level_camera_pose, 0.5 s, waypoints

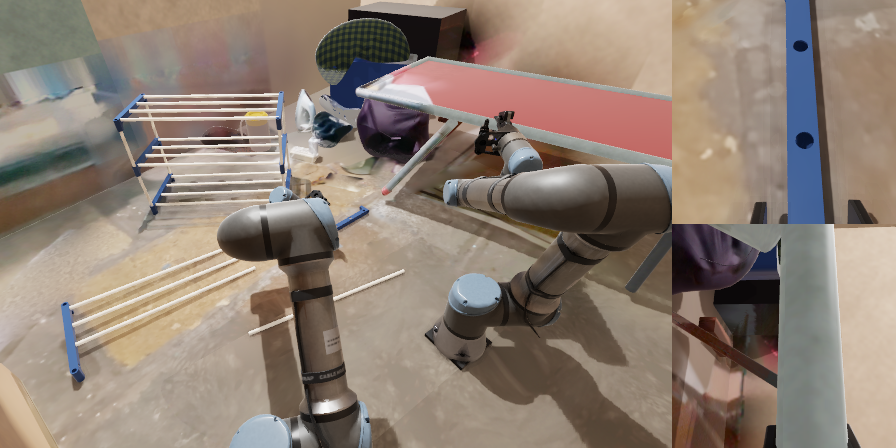R 518 471 1086, 12 6 99, 2 -100 5, 34. L -47 892 1059, 46 79 40, 66 0 -75, 45. Camera 926, -1 63 77, 100 1 0
R629618521512506599502400505034 L488723515546579540566500425045

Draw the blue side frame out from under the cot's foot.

R627622518513501599499400501000 L474696500539581543575498434045
